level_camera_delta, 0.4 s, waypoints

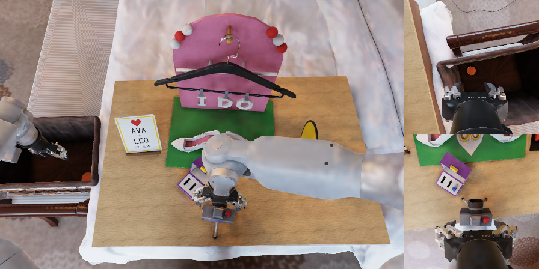R 25 842 141, -4 98 -20, 99 1 -15, 100. L -541 955 344, 0 100 -1, -98 0 17, 66. Camera 1077, -2 91 41, 100 2 0

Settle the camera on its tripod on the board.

R501543490506501498501 L500500500500500500499
